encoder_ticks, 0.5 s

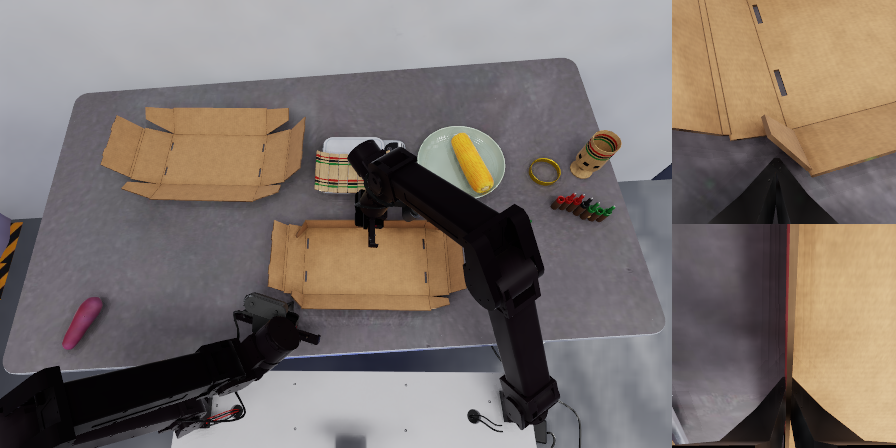R joints 32 128 101 -53 -12 125, 379 -29 35, 2 27 -96, -100 4 0, 2. L joints -62 68 16 0 -30 -32, 194 122 32, 67 -24 -70, -32 -95 2, 0. Camera 0 -14 878, 41 4 -91, -2 -100 -5
2411,3501,3196,1443,1916,3470,2,1346,2822,2235,2047,1705,1680,0

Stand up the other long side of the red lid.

2411,3501,3196,1443,1916,3470,0,1270,2838,2217,2004,1627,1547,53
